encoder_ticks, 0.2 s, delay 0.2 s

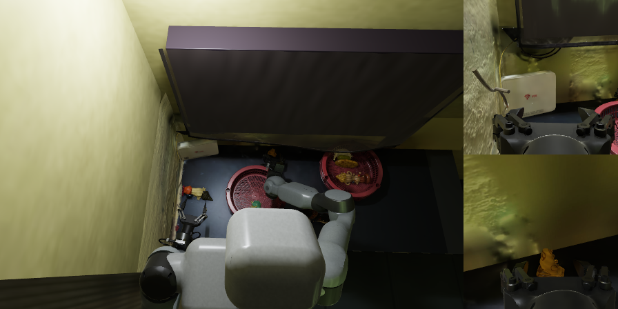R joints -18 63 -71 61 100 25 35, 615 -175 32, 80 -5 -60, -16 -98 -13, 76. L joints 112 -78 -31 -109 -4 -17 3, 298 208 204, 95 -16 -26, -16 -99 -1, 89. Camera 18 21 1540, 36 2 -93, 3 -100 -1
1847,2764,1237,2743,3191,2337,2452,76,3317,1158,1696,811,1998,1853,2082,89

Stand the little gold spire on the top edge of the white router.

1845,2773,1240,2724,3197,2332,2440,76,3317,1158,1696,811,1998,1853,2082,89
